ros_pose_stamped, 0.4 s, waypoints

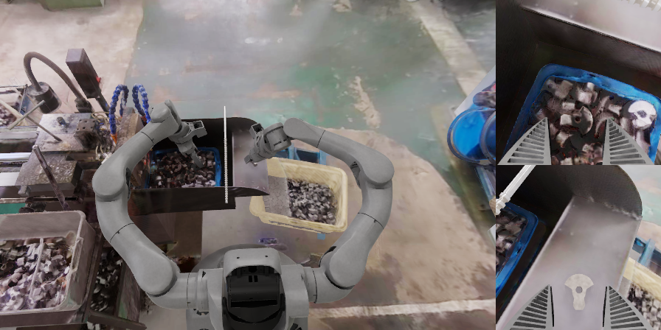R 575 -48 763, 37 17 -91, 41 -91 0, 70. L 602 197 734, 7 -23 -97, -95 -32 1, 74. Camera -146 29 1850, 53 -4 -85, -4 -100 2
right_pose: {position: {x: 0.5749, y: -0.0477, z: 0.7626}, orientation: {x: -0.956, y: -0.206, z: -0.202, w: 0.043}}
right_gripper: {position: 0.0697}
left_pose: {position: {x: 0.6017, y: 0.1974, z: 0.7336}, orientation: {x: 0.808, y: -0.577, z: 0.095, w: 0.073}}
left_gripper: {position: 0.0743}

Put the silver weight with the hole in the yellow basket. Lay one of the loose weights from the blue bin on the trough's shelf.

right_pose: {position: {x: 0.5893, y: -0.0421, z: 0.7541}, orientation: {x: -0.954, y: -0.207, z: -0.210, w: 0.047}}
right_gripper: {position: 0.0701}
left_pose: {position: {x: 0.6052, y: 0.1912, z: 0.7182}, orientation: {x: 0.808, y: -0.577, z: 0.097, w: 0.071}}
left_gripper: {position: 0.0742}
